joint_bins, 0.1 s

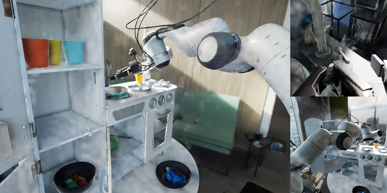R joints -18 51 8 -56 63 120 83, 881 -28 509, 54 73 -41, 81 -59 1, 52. Camera 46 472 672, 72 -64 -27, -66 -75 4

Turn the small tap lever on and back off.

128 130 128 131 127 127 129 151
